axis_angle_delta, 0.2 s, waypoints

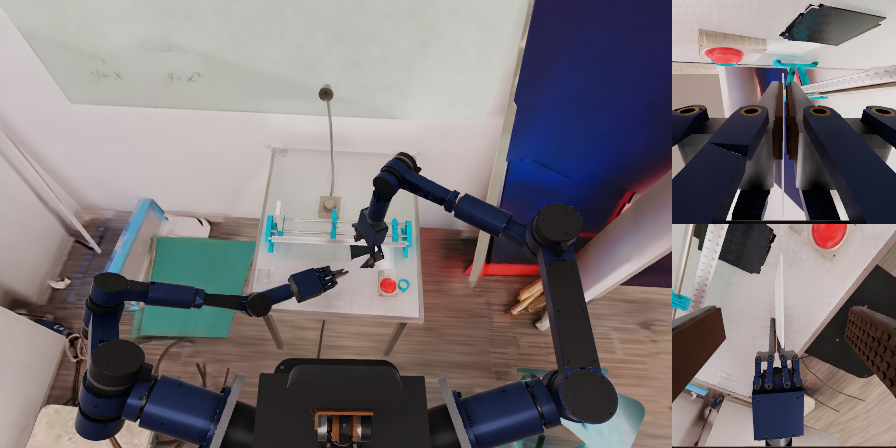R 456 -72 222, -4 8 -100, -88 -47 0, 74. L 437 -11 98, 46 -82 -35, 88 46 10, 2. Camera -89 18 1334, 50 0 -87, 1 -100 1

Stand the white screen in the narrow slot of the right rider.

right position: 0.0 0.0 0.0; rotation: -0.25 0.27 0.93 0.1; gripper: 7.5
left position: -0.6 -0.2 0.3; rotation: -0.34 0.92 0.17 6.0; gripper: 0.0
